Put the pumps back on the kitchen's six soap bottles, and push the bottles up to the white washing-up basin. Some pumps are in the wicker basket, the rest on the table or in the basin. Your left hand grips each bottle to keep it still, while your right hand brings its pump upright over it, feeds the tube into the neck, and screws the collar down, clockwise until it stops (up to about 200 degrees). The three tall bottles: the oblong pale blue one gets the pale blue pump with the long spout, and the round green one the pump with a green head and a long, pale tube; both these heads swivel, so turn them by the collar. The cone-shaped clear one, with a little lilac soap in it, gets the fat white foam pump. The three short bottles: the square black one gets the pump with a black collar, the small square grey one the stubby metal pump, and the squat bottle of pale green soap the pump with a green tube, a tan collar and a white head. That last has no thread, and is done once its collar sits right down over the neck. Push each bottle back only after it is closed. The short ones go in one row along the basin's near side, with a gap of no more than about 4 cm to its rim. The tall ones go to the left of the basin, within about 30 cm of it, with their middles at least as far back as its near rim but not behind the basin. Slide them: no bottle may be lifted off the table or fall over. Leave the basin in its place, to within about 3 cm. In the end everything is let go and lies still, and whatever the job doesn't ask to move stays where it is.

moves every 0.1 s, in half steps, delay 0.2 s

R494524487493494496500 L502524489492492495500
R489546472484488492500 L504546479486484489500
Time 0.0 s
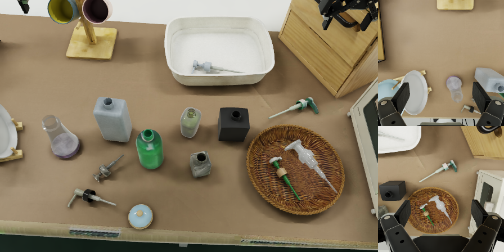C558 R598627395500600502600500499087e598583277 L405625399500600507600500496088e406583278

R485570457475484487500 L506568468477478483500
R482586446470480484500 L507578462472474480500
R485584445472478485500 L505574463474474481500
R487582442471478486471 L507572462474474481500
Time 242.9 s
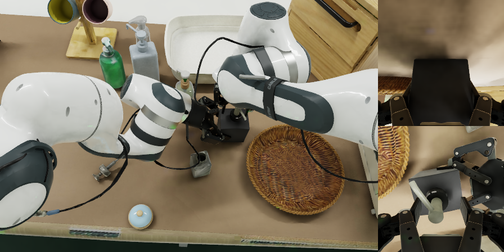C558 R541687374497600499401498517060e590582271 L542705373581559503497500600071e436598297

R510508492502498494460
R510508492502498494460
R507506493503498495460
R501506491502500497466
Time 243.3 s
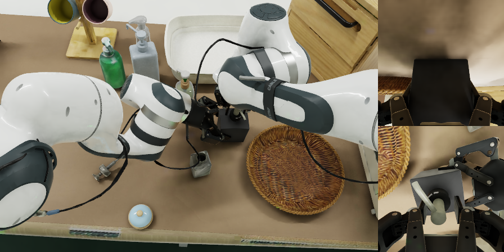C558 R543687374499600499401499516034e590582271 L541705374581559503497500600071e436598297

R501506491502500497466
R501506491501500498466
R501506491
R501506491
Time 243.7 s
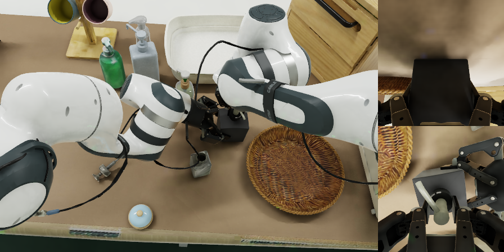C558 R543687374499600500401499515034e590582271 L541705374581559503497500600071e436598297

R501506491
R501506491
R501506491
R501506491
R501506491
R501506491
R501506491
R501506491
R501506491
R501506491
R501508491
R501510491
R501512491498536499490
R501512491498568499490
R501512491498596499490
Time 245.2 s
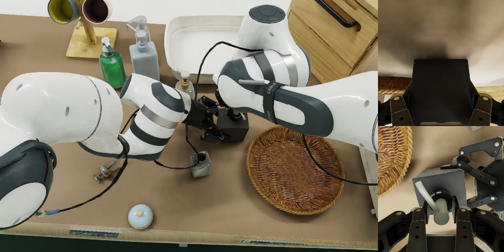C558 R543687374499600501402499519034e590582270 L541705374581559503497500600071e436598297

R500512493498608499490
R498512492498612499490
R498512492498614499490
R497512493498614499490
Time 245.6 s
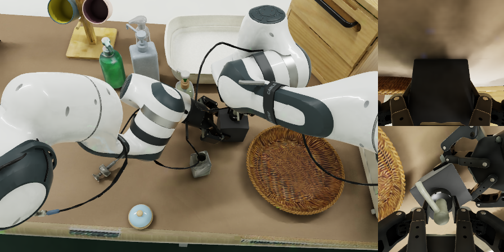C558 R543687374500600501423499563034e590582270 L541705374581559503497500600071e436598297

R497512493498616499490
R496510495497616501490
R496510495497616501490
R495510497499616502490
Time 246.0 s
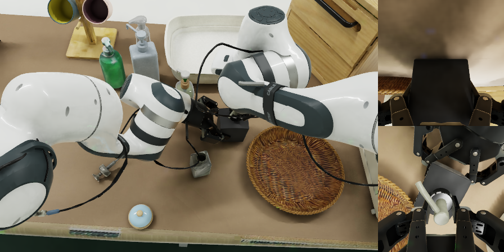C558 R543687374500600501470500595034e590581270 L541705374581559503497500600071e436598297

R494510498499616502490
R494510498499616502490
R493508500499616502490
R494508501499616502490
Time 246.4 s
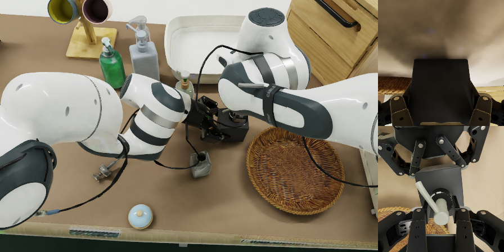C558 R544688373500600500528500596034e590581270 L541705374581559503497500600071e436598297

R494508501497616501490
R495510504497616501490
R495508504497618501490 L503498499
R497508505497618501490 L503496499
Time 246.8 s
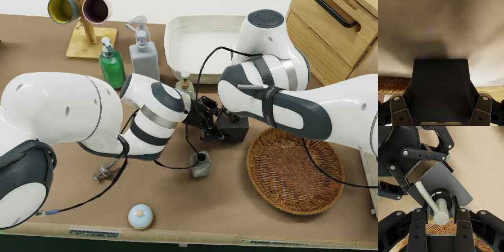C558 R543689373500600501576500565034e590581270 L541705374581559503496500600071e436598297

R497504505497618501490 L503496499
R497506505499654502490e499504509 L503496499
R497508505499684502490 L503496499
R498510506499692502490 L503498499
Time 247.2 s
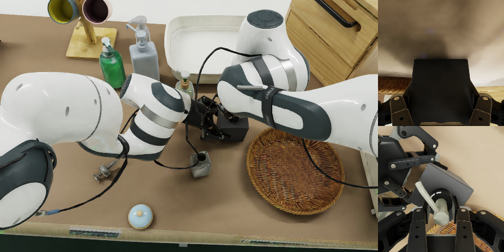C558 R543689373500600501590499543034e590581270 L541705374581559503496500600071e436598297

R500510504499690502490 L503498499
R501508506499682502490 L503498499
R501508506497676501490 L503498499
R500500500500500500490 L503498499
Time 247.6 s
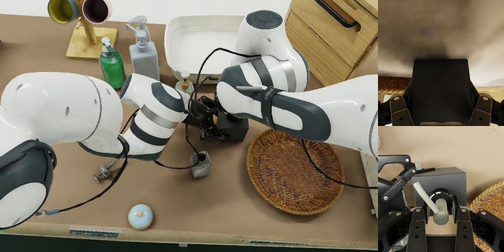C558 R543689373500600501597500476035e590581270 L541705374581559503496500600071e436598297

R500500500500500500490 L503498499
R500500500500478500490 L503498499
R500500500500480500490 L503496499
R500500500500488500490 L503498499
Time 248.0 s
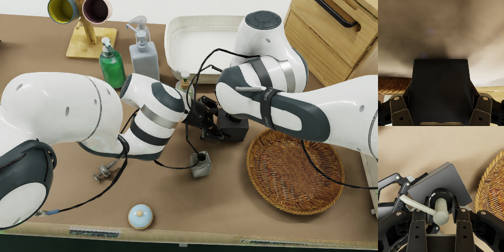C558 R542689373500600501589500454034e590581269 L541705374581559503496500600071e436598297

R500500500500490500490 L503498499
R500500500500492500490 L503498499
R500500500500494500490 L503498499
L503498499
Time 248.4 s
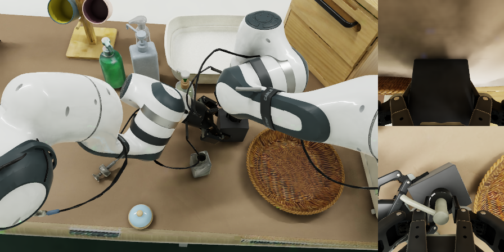C558 R542689373500600501590500457034e590581269 L541705374581559503496500600071e436598297

L503498499
R500500500500506500490 L501498498
R500500500500516500490 L500498500
R500500500500524500490
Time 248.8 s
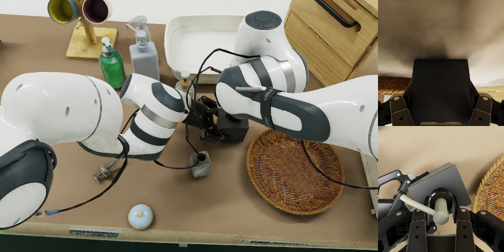C558 R542689373500600501590500457034e590581269 L541705374581559503496500600071e436598297

R500500500500530500490
R500500500500524500534
R502500501500518500534
R500500500500514500534
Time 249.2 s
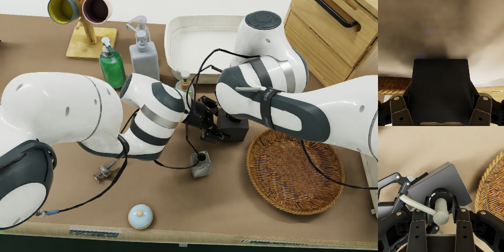C558 R542689372500600501587500450034e590581269 L541705374581559503497500600071e436598297

R502500501500510500525
R505490503500508500512 L493498507
R507482504500506500500 L491498511
R505452503 L491498511
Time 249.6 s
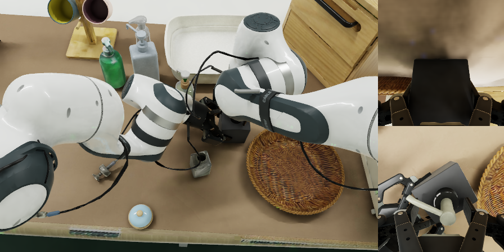C558 R542690372500600501585500447068e589581269 L542705373581559502498500600071e436598296

R503422502 L492498509
R503422502 L493498507
R508408495 L495498504
R510400492496500500500 L496498502
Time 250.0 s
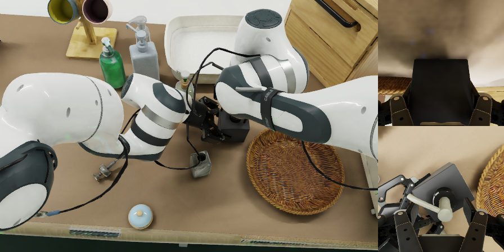C558 R542684373501600503585501447068e590581267 L542705373581559503497500600071e436598296

R508416491493498500500
R523426486493484500490
R537440483492472502490 L502498497
R556452479492458502490 L506498499498500499490
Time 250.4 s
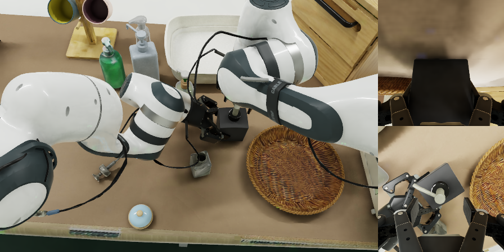C558 R543674373502600504585500448068e590580263 L541705374581559503496500600071e436598297

R567456476493452503500 L506500502498498499490
R573462470494446501500 L515500507498492499490
R577466464494444501500 L520500513498486499490
R572470461494444501500 L532500525498478499490
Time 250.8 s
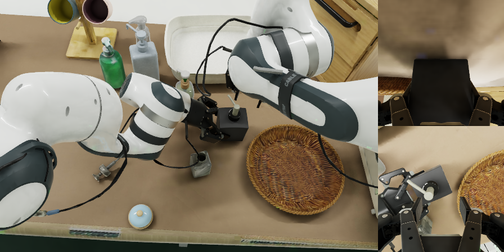C558 R551668372501600503595500467058e591579259 L541705374581559503496500600071e436598297

R566472459494444501500 L541500533498472499490
R551474461496444500500 L552500542500470500490
R539478461496444500500 L560500547500470500490
R527480460496444500500 L564500552499472497490
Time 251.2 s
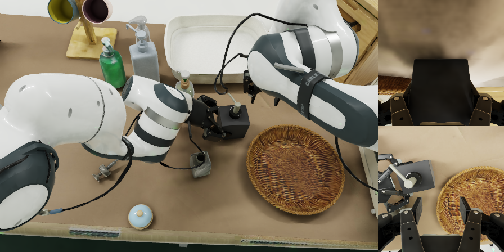C558 R560666370502600503600498495058e593578254 L543705377580559511486500599071e437599297

R524480463494442501500 L564500557499472497490
R521480463494442501500 L561500560499474497490
R520480465494442501500 L560500562499474497490
R518480464494442501500 L561500560499476497490
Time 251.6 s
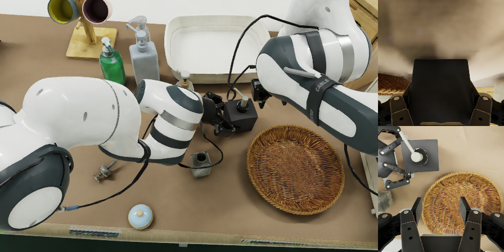C558 R563664367502600504597497523058e593578250 L549705383578560520475500597071e442602299

R518480464494442501500 L561500560499476497490
R518480464494442501500 L562500558501476498490
R518478464494444501500 L561502560501474498490
R517478466494444501500 L560502559501472498490
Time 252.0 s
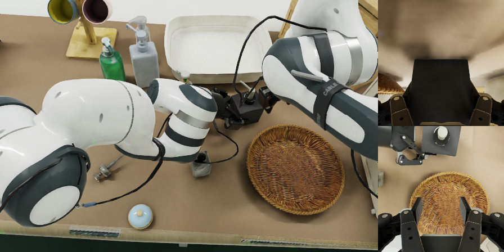C558 R565663364503600503587496549058e594578247 L555705390576560527466501594071e447608301

R514480466494448501500 L557502555503472499490
R512482470494458501500 L548502547503476499490
R512482470494460501500 L544504542503478499490
R513484473494460501500 L538504538502480501490
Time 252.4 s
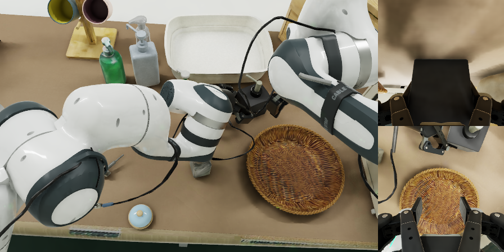C558 R567662362502600503572496570058e595578244 L561705396572559536455501589071e452613303

R513484473497462501500 L532504535502482501490
R514482474497460501500 L525504528503486502490
R515482472497458501500 L519504519504490500490
R514482474497462501500 L515504514504494500490
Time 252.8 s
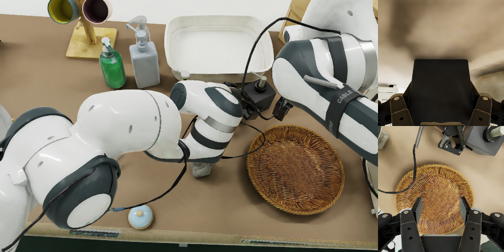C558 R568661360502600503558496582058e596578242 L564705400569560541448502585071e456617303

R516482475496462500500 L512504510
R516482475496462500500 L512504507
R514484478496472500500 L512504507
R512486481496482500500 L511504505
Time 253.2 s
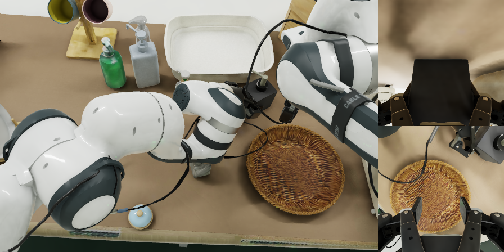C558 R570660358502600503542497591058e597578240 L564705401569559542447501585071e457619303

R510488485497490501500 L510504504
R509488486497494501500 L506504502
R509488486 L500504500
R506488487 L498504499
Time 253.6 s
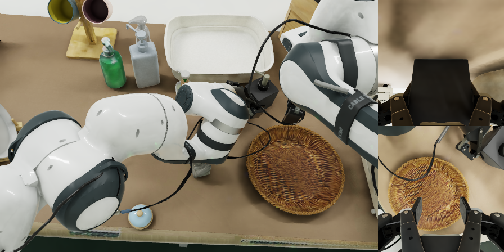C558 R570660357502600503536497593058e597578239 L566705401568559544446500584071e458620303

R505488489 L497504498
R503492492 L497504498
R500496496 L497504498
L497504498
